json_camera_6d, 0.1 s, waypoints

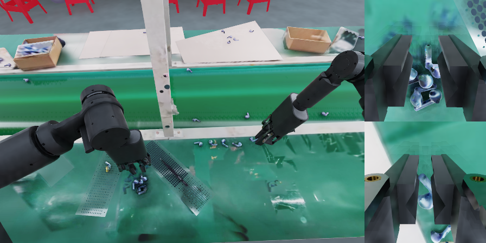R 285 65 655, -18 54 82, -21 80 -57, 9. L -146 158 597, 1 58 82, 97 -19 12, 20. Base. Camera 613, -1 -58 -81
{"right": {"position": [0.285, 0.065, 0.655], "rotation": [0.961, 0.275, 0.027, -0.212, 0.796, -0.567], "gripper": 0.009}, "left": {"position": [-0.146, 0.158, 0.597], "rotation": [-0.223, -0.795, 0.564, 0.975, -0.187, 0.123], "gripper": 0.020}, "base": [0.000, 0.000, 0.000]}

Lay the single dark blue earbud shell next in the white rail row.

{"right": {"position": [0.285, 0.065, 0.655], "rotation": [0.958, 0.285, 0.030, -0.219, 0.797, -0.562], "gripper": 0.001}, "left": {"position": [-0.146, 0.159, 0.598], "rotation": [-0.221, -0.794, 0.566, 0.975, -0.185, 0.122], "gripper": 0.021}, "base": [0.000, 0.000, 0.000]}
